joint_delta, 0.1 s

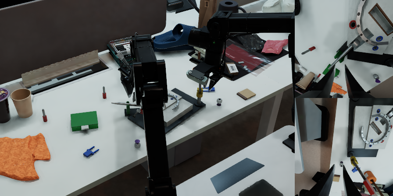R joints 31 103 93 -76 -4 -72, 296 -112 135, -1 10 -100, 98 22 1, 19. L joints -28 131 122 -70 -14 52, 453 112 83, 25 12 -96, -94 -19 -27, 23. Camera -506 682 918, 67 -44 -60, -56 -83 0

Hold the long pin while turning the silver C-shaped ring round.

R500500500500500500501 L530441408593563301501
